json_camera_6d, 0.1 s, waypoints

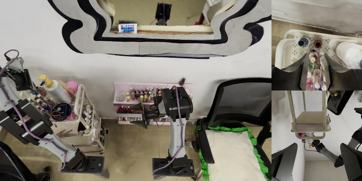R -23 154 917, -94 22 27, 3 83 -56, 86. L -567 -28 802, -12 -18 98, 99 -13 10, 30. Camera 950, 0 -55 -83
{"right": {"position": [-0.023, 0.154, 0.917], "rotation": [0.350, 0.512, 0.784, 0.033, 0.830, -0.557], "gripper": 0.086}, "left": {"position": [-0.567, -0.028, 0.802], "rotation": [-0.112, -0.975, -0.193, 0.986, -0.133, 0.099], "gripper": 0.030}}

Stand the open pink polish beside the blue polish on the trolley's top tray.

{"right": {"position": [-0.022, 0.154, 0.917], "rotation": [0.353, 0.513, 0.783, 0.034, 0.829, -0.558], "gripper": 0.087}, "left": {"position": [-0.557, -0.017, 0.759], "rotation": [-0.109, -0.976, -0.186, 0.989, -0.126, 0.079], "gripper": 0.030}}
